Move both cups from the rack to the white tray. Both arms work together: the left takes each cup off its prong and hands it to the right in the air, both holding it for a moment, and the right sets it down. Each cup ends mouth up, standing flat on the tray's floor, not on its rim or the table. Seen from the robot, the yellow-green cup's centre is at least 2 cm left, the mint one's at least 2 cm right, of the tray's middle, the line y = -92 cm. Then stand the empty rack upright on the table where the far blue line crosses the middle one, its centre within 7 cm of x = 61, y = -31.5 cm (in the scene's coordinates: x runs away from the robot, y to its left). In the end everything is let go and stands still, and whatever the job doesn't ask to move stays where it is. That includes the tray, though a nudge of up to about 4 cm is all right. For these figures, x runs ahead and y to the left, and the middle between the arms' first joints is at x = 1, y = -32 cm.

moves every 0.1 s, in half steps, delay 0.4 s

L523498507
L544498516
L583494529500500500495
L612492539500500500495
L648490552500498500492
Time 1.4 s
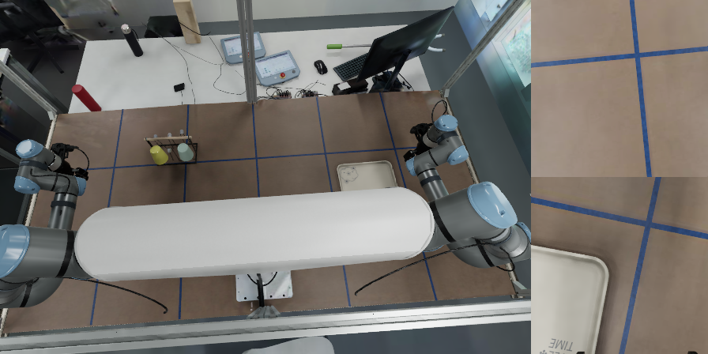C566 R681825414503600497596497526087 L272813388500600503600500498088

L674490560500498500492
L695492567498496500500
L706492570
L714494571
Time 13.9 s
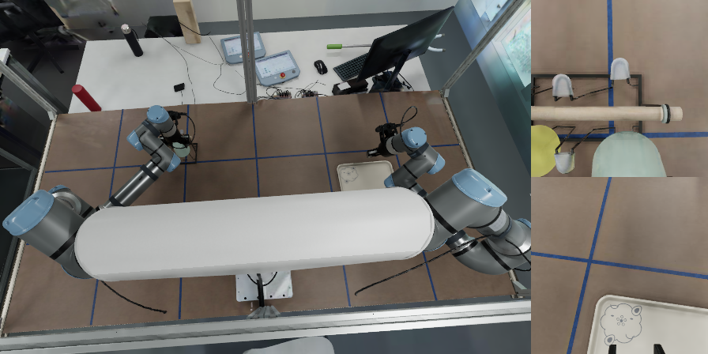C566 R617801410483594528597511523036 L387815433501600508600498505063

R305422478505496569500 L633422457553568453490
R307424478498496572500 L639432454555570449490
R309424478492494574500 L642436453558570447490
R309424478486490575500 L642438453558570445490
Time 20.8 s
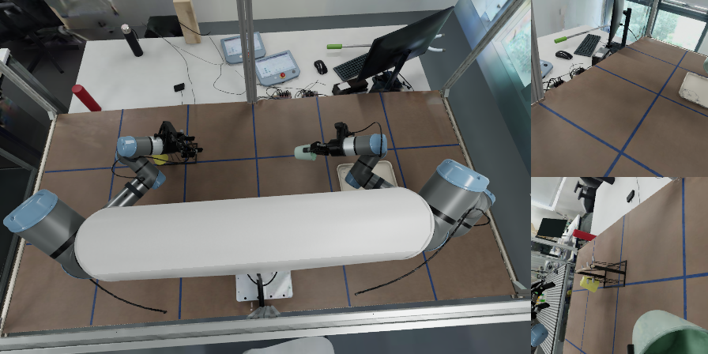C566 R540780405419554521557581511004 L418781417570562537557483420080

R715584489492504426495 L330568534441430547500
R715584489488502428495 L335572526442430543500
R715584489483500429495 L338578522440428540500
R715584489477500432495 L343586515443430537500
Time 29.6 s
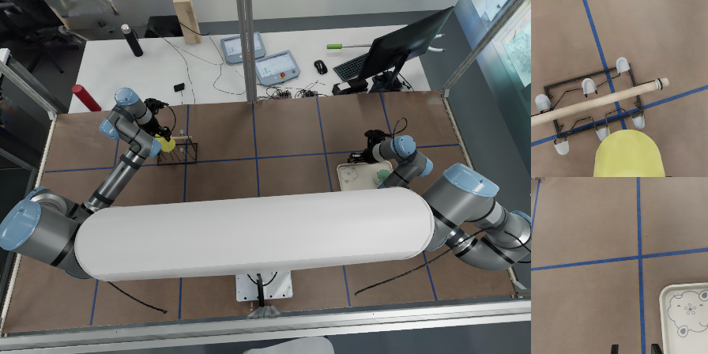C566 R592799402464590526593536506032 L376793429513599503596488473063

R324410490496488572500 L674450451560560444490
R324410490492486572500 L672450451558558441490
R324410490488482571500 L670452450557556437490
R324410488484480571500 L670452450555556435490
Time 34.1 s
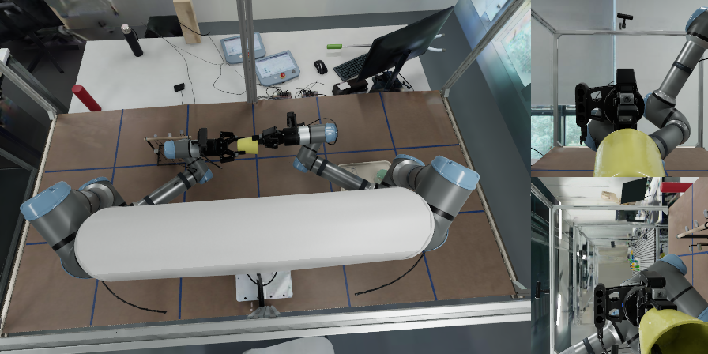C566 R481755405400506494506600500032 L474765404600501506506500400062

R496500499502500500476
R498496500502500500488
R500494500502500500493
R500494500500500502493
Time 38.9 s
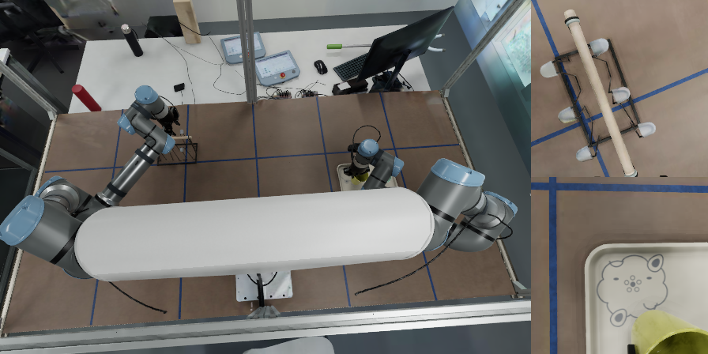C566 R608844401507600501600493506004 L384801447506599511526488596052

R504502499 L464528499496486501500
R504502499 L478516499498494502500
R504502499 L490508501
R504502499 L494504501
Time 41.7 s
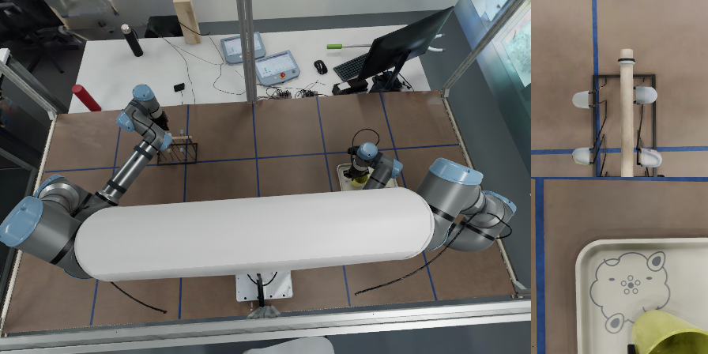C566 R609850400507600501600493505004 L369812448499600499496501600049

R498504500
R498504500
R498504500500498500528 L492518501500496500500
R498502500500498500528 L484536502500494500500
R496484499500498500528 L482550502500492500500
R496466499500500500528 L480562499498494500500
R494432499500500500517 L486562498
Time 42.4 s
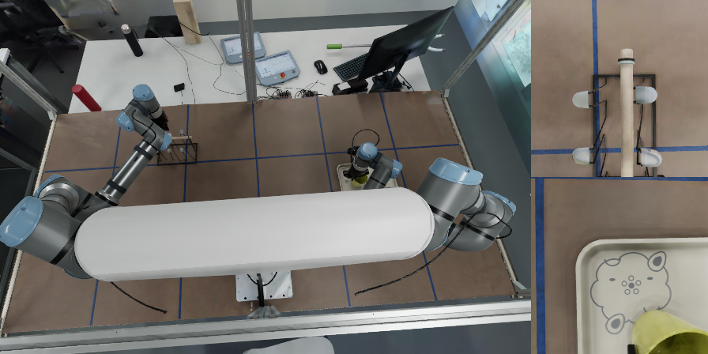C566 R609851400507600501600493505004 L370812448499600499496501600049

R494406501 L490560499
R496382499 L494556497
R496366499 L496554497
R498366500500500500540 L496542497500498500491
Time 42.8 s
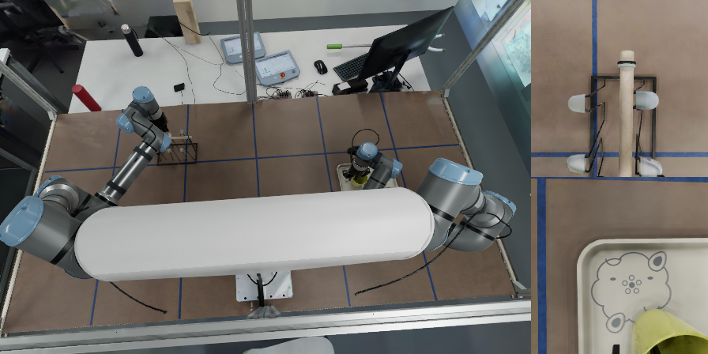C566 R609849400507600501600493506031 L368816449499600500493500600049

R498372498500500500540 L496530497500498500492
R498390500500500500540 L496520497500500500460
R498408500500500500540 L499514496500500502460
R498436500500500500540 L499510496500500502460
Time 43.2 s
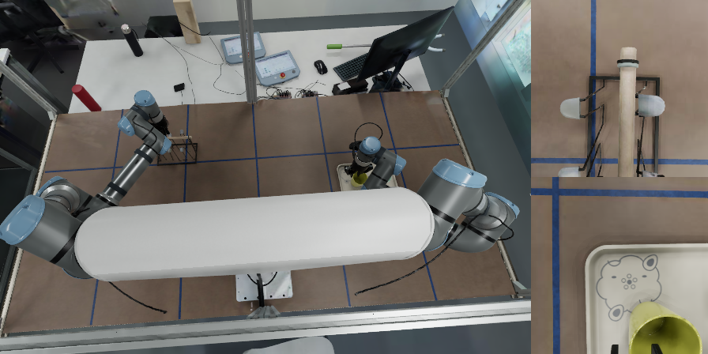C566 R608836400507600501600493506032 L367822449500600499493501600049

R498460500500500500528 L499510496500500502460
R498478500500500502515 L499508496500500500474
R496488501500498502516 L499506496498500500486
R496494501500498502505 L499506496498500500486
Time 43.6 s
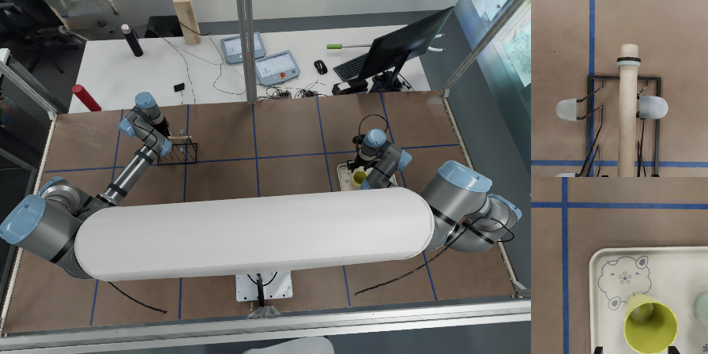C566 R609823400507600501600493505066 L367824449500600500492500600034

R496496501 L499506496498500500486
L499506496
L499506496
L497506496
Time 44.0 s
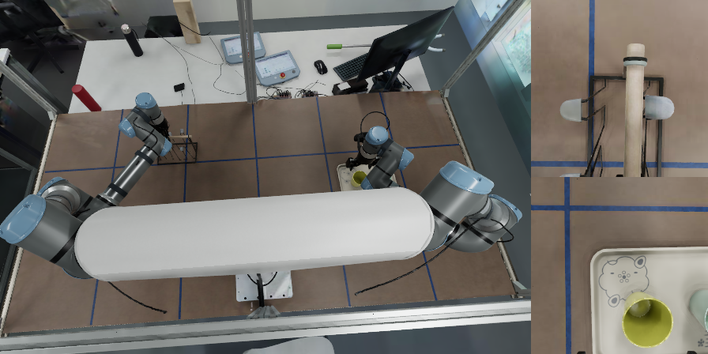C566 R609819400507600500600493505087 L367825449499600500492500600015

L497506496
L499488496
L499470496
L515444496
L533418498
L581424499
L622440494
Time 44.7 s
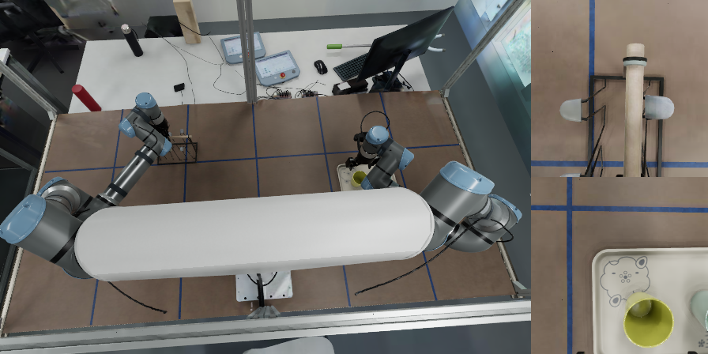C566 R608819400506600500600494506087 L367825448500600499492501600015

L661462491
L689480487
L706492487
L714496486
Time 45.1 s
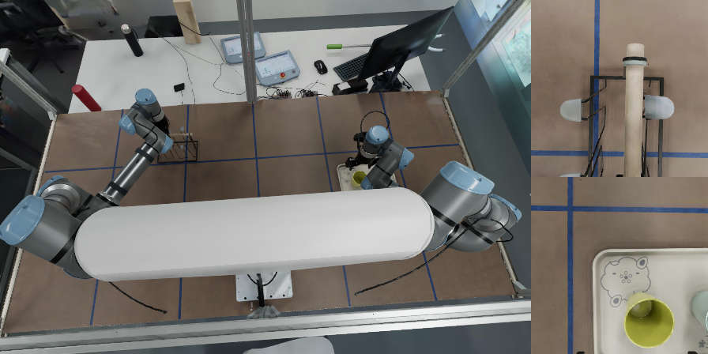C566 R608819400506600500600494506087 L371817448500600499492501600015

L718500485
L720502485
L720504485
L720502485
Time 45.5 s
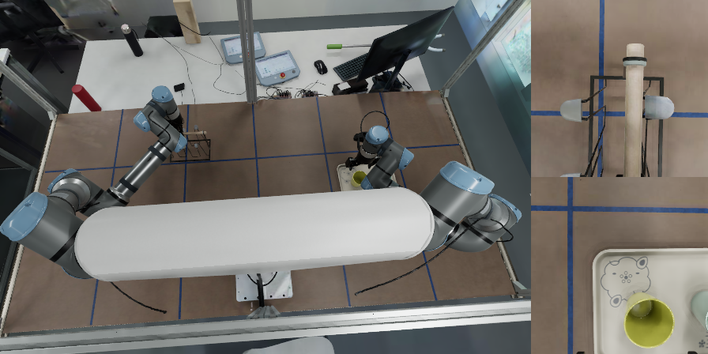C566 R608819400506600500600494506087 L392814447500600499492501600015

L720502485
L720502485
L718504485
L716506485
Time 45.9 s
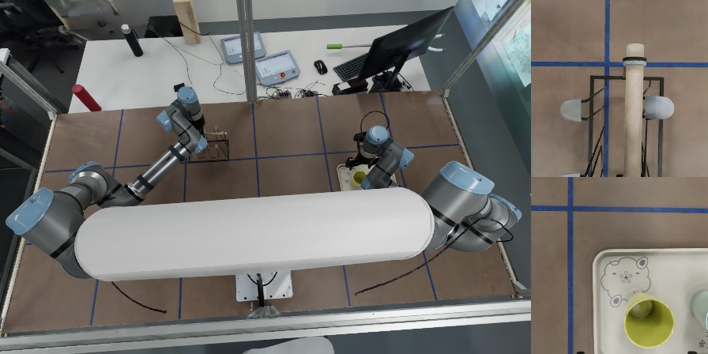C566 R608819400506600500600494506087 L418813446500600499492501600015

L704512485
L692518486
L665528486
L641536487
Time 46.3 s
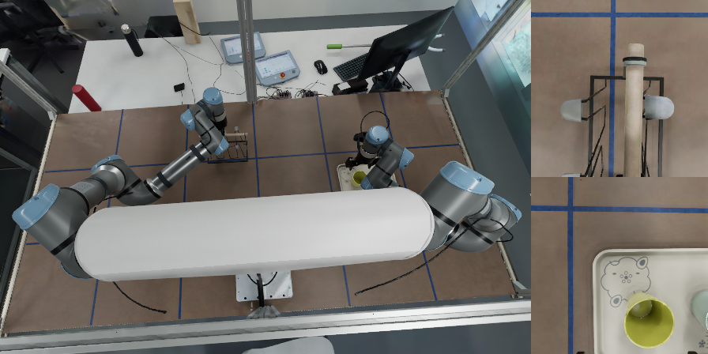C566 R608819400506600500600494506087 L444814444500600499492501600015

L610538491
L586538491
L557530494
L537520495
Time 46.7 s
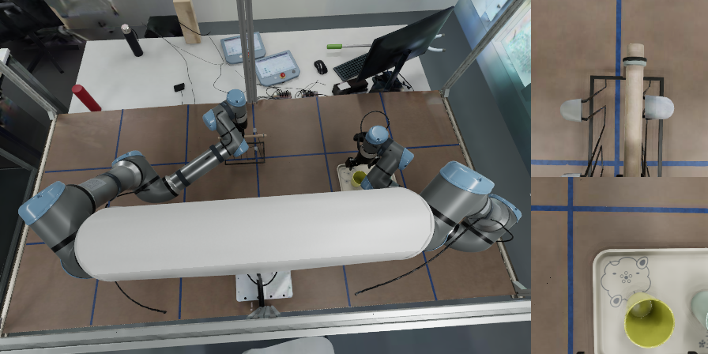C566 R608819400506600500600494506087 L467816443500600499492501600015

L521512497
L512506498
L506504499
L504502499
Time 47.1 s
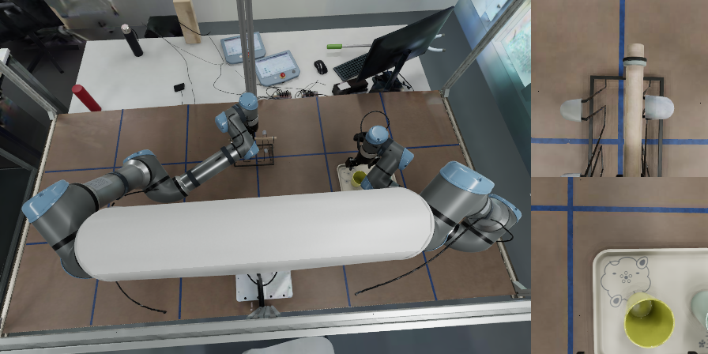C566 R608819400506600500600494506087 L477820442499600499492501600015

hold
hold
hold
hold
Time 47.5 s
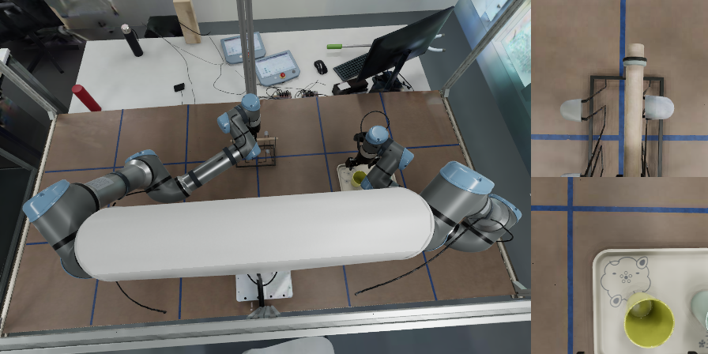C566 R608819400506600500600494506087 L479821442499600499492501600015

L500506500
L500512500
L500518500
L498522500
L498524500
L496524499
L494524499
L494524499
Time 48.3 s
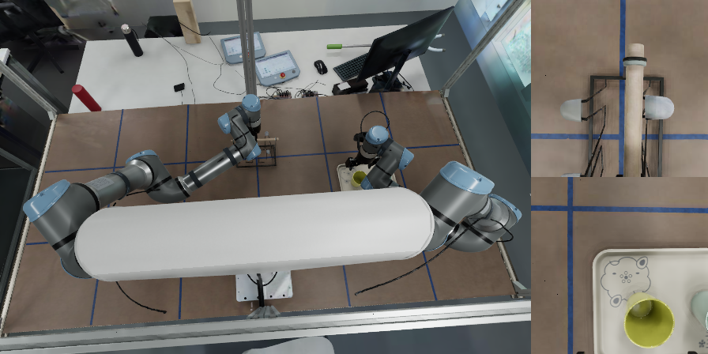C566 R608819400506600500600494506087 L480822442500600499492501600015

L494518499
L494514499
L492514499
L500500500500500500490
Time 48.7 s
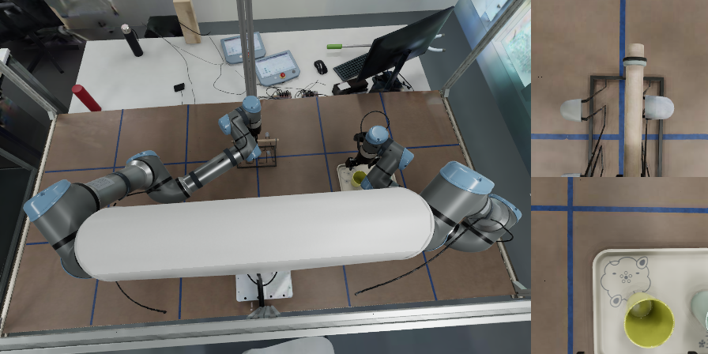C566 R608819400506600500600494506087 L480824442500600499492501600015

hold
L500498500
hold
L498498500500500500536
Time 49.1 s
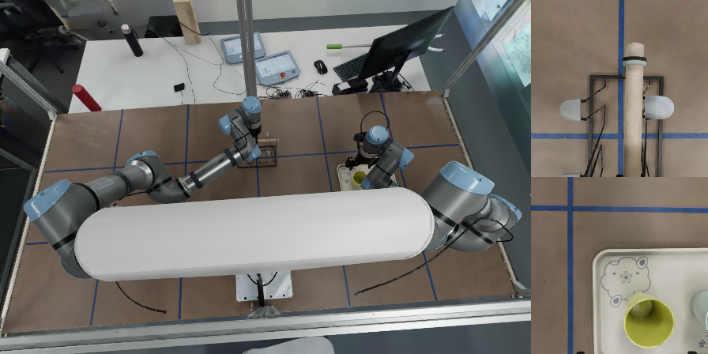C566 R608819400506600500600494506087 L481824442500600500493500600015

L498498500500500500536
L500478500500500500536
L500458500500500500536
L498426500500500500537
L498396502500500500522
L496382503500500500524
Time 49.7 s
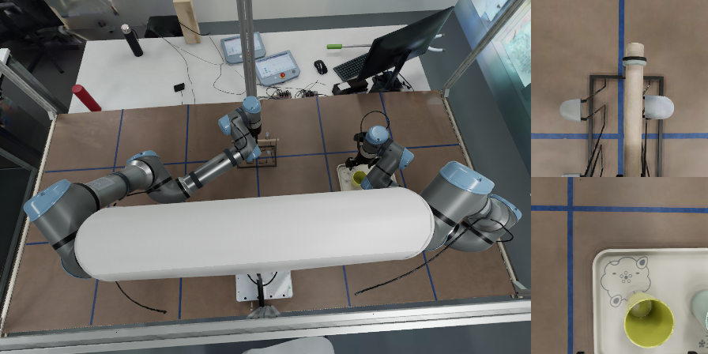C566 R608819400506600500600494506087 L481824442500600500493500600020

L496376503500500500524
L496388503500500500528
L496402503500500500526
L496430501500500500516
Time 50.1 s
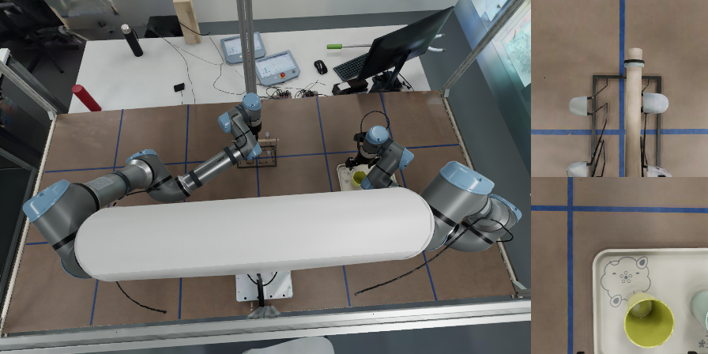C566 R608819400506600500600494506087 L481817442500600500493500600055

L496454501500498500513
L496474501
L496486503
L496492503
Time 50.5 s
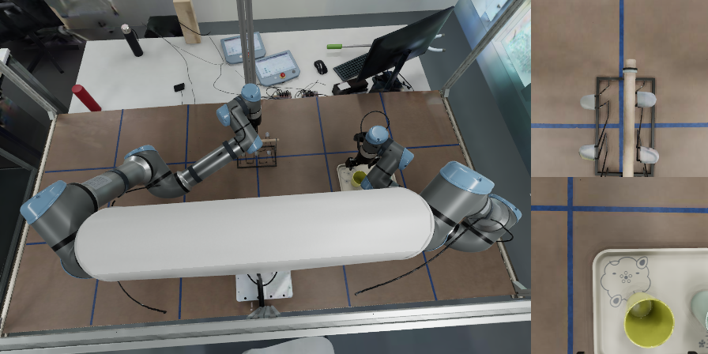C566 R608819400506600500600494506087 L481804442500600500493500600080

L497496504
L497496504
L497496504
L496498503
